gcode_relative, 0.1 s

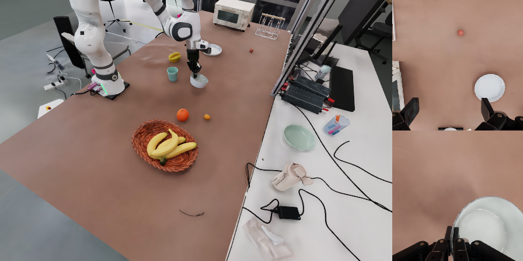R 454 -231 100, 19 -10 -98, 87 -45 21, 6. L 550 509 493, -5 -2 -100, 4 -100 1, 89. Camera 837 -1081 768, -21 54 -81, 90 44 6

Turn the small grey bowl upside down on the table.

T1 G91 G1 X-0.8 Y0.4 Z-2.9 A0.0 B0.3 C0.1 S0.0
